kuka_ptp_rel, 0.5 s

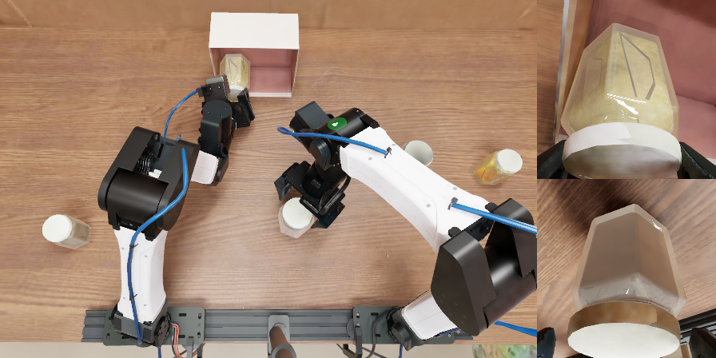R joints 32 103 75 -69 -24 72, 222 -38 106, -30 29 -91, -67 -74 -1, 81. L joints -18 130 57 53 -8 -24, 527 108 39, 92 -15 -35, -2 -94 34, 64. Camera 63 35 791, 31 -2 -95, 0 -100 2

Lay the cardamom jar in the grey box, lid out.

R: PTP_REL {A1 -0.17, A2 -0.08, A3 0.31, A4 -0.42, A5 -0.11, A6 0.04}
R: GRIP(23.6)
L: PTP_REL {A1 -0.02, A2 -0.13, A3 0.02, A4 -0.16, A5 -0.01, A6 -0.01}
L: GRIP(23.1)
